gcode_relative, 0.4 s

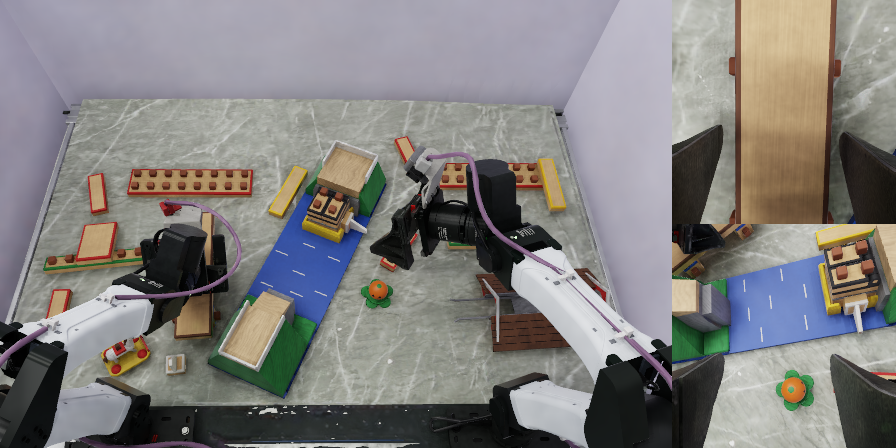R 276 -107 195, 41 82 -41, 82 -52 -23, 78. L 279 234 45, 71 5 -70, 7 -100 1, 86. Camera -189 9 974, 52 -4 -85, -2 -100 3

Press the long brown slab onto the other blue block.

T2 G91 G1 X-0.5 Y-0.2 Z-1.5 A0.1 B0.3 C-0.2 S82.5
